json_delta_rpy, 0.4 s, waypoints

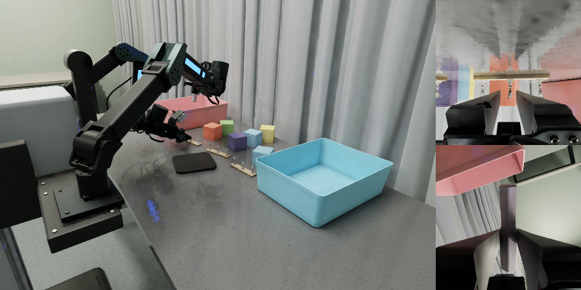R 513 184 233, 8 98 -19, -94 14 30, 20. L 456 175 30, 89 3 -45, -3 100 1, 22. Camera -80 -836 470, 52 76 -39, 82 -57 -1

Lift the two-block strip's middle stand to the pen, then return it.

{"right": {"position": {"x": 0.4, "y": -0.1, "z": 0.5}, "grip": 0.00}, "left": {"position": {"x": 9.5, "y": 1.0, "z": -6.9}, "rotation": {"roll": -0.6, "pitch": 0.4, "yaw": 0.3}, "grip": 0.27}}
